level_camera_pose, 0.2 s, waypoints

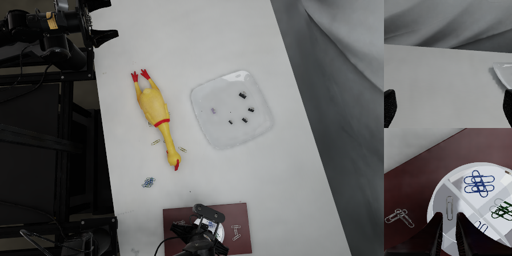R 20 718 -175, 0 100 0, 92 0 -40, 13. L -233 561 429, 95 18 26, 27 -5 -96, 100. Camera 757, 0 98 19, 100 0 0
R505679206500600500592500460013 L442640357595518526527495404100

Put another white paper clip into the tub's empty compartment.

R505679206500600500592500460021
